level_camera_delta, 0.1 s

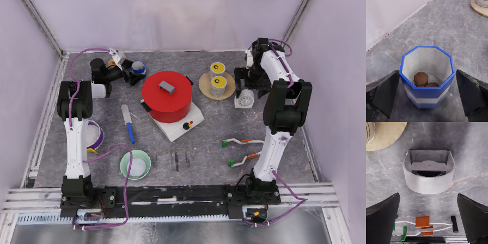R 293 807 565, -2 99 16, 100 2 -2, 87. L -208 857 743, 86 1 51, 51 -2 -86, 86. Camera 903, 1 88 47, 100 -1 0

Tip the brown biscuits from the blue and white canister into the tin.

R500500500500500500501 L502503502502499501501
